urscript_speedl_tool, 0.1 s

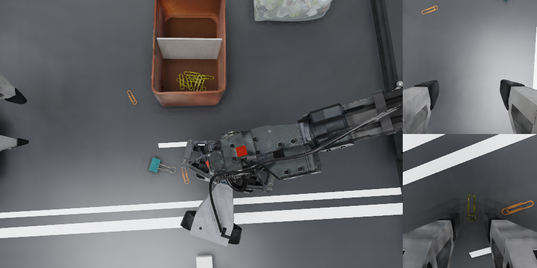R 52 690 77, 0 100 1, -96 0 29, 23. L -259 530 134, 50 86 6, 14 -1 -99, 56. Camera 714, 1 98 21, 100 -1 0

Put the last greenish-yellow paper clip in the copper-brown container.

speedl(in_tool([0.001, -0.001, 0.037, 0.00, 0.00, 0.00]), a=5) # right
rq_move(153) # right
speedl(in_tool([0.000, 0.000, 0.000, 0.00, 0.00, 0.00]), a=5) # left
rq_move(0) # left
